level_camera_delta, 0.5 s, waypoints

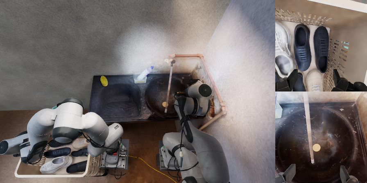R 351 897 522, 1 89 46, 100 0 -3, 89. L -735 1106 191, -2 98 21, -12 -21 97, 74. Camera 1157, 0 85 52, 100 0 0

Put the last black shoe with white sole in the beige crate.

R500500500500500500501 L532417500505499498501
